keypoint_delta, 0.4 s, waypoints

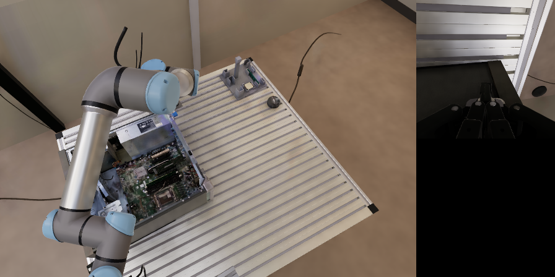R -342 910 21, -32 92 22, -86 -18 -49, 0. Camera 997, 0 89 46, 100 0 0

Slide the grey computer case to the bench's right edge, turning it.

R495499504505500502497499498
